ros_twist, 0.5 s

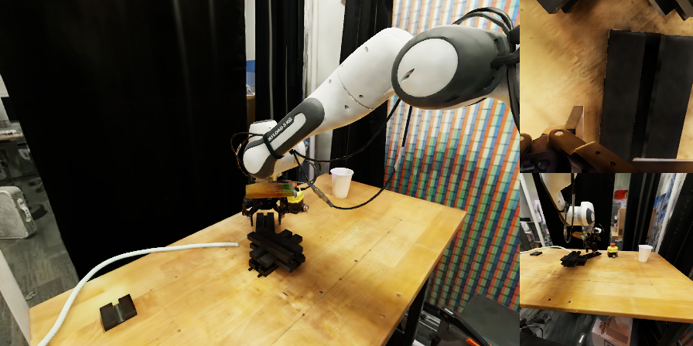R 696 72 19, -1 1 -100, 54 84 0, 83. Camera 87 483 477, 79 -51 -35, -56 -83 -4

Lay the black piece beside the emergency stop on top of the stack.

twist: {linear: {x: -0.001, y: 0.000, z: 0.000}, angular: {x: -0.01, y: 0.00, z: 0.01}}
gripper: {position: 0.083}
